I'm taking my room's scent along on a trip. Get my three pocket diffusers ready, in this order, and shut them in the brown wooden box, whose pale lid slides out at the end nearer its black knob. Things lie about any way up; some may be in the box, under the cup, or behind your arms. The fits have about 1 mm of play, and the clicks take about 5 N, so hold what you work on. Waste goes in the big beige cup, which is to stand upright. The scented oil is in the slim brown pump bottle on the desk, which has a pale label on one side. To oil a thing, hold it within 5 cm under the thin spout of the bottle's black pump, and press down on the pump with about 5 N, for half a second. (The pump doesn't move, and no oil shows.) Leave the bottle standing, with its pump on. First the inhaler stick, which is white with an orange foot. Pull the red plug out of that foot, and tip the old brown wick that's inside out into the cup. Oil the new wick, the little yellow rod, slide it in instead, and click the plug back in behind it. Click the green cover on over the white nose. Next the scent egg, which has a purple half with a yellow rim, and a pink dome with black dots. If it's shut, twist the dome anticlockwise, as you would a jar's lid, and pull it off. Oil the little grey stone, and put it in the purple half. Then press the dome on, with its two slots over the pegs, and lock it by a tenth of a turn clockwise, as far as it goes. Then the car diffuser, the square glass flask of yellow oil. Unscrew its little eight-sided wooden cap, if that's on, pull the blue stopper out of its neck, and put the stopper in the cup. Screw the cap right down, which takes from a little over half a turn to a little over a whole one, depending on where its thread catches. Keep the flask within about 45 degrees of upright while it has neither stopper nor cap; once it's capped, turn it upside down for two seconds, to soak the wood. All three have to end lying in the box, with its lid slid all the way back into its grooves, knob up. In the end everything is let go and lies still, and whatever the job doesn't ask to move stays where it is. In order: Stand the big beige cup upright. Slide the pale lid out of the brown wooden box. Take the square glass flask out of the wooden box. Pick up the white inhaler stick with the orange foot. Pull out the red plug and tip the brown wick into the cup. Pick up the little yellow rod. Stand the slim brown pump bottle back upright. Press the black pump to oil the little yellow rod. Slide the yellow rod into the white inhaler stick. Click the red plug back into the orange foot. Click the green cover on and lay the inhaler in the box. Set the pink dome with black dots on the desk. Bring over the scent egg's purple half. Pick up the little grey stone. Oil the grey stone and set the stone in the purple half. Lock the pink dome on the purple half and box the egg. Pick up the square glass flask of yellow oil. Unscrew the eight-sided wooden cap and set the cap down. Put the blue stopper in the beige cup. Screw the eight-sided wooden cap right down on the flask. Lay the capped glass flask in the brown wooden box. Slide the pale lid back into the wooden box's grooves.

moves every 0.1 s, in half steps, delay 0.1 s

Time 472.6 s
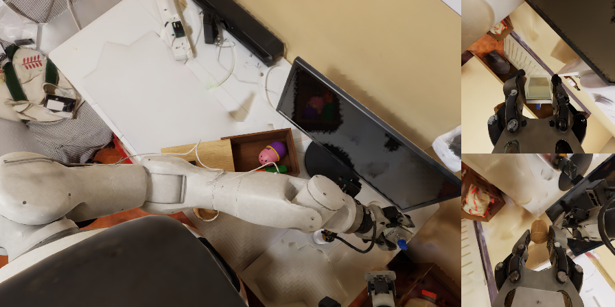C574 R571707242531580551479453586035e543644131 L588707265586547482549432555048e456688291

R485526490496520510490
R485522493497516508490
R485522493497514508490
R486524491496516510490
R483526491497518511490
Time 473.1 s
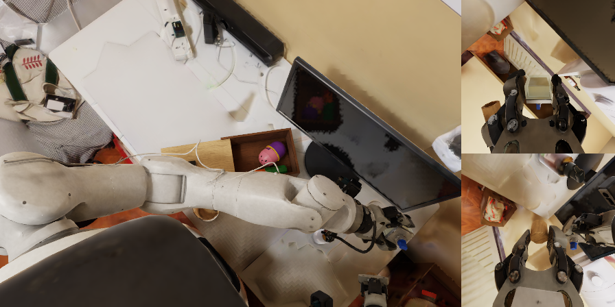C574 R568713239531584544497455589035e544645133 L588707265586547482549432555048e456688291

R487522493497514508490e508494511
R486522491497516508490e508490511
R490520490497518508490 Le503494511
R487522490497518508490 Le503494511
R489520491496514507490
